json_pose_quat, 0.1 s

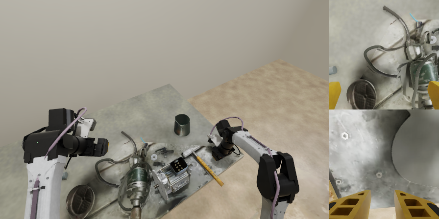R 406 -231 50, 7 2 -100, 50 -87 2, 24. L 279 354 320, 50 -1 -87, -2 -100 0, 94. Camera -42 67 874, 69 1 -72, 4 -100 2
{"right": {"position": [0.406, -0.231, 0.050], "rotation": [0.002, 0.965, 0.258, 0.037], "gripper": 0.024}, "left": {"position": [0.279, 0.354, 0.320], "rotation": [0.004, 0.966, -0.009, 0.259], "gripper": 0.094}}

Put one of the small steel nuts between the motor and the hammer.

{"right": {"position": [0.407, -0.230, 0.046], "rotation": [0.002, 0.966, 0.258, 0.037], "gripper": 0.025}}
